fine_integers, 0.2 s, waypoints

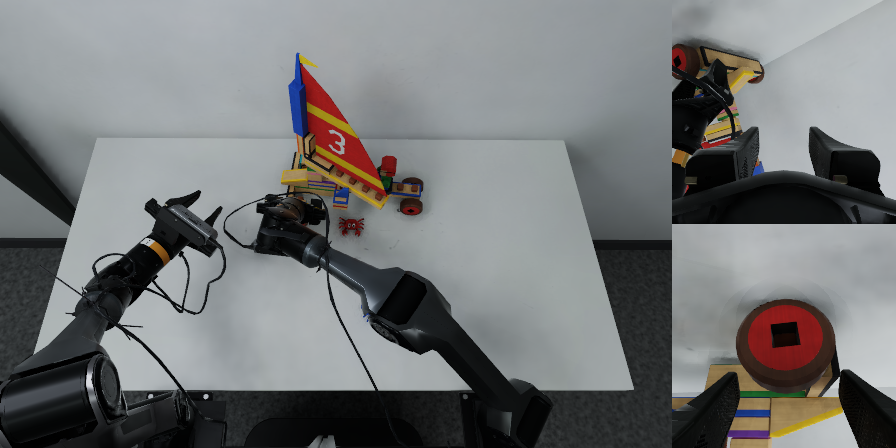R 434 93 49, 62 -9 -78, 12 99 -1, 69. L 368 256 171, 84 -41 -35, 52 80 30, 43. Camera -4 14 884, 42 -1 -91, 1 -100 1
43413,9330,4861,1394,24570,-696,6871,36801,25566,17116,7337,17855,-870,4341

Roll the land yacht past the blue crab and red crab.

44185,9611,4350,1295,24456,-479,6862,36787,25575,17106,7335,17854,-869,4406
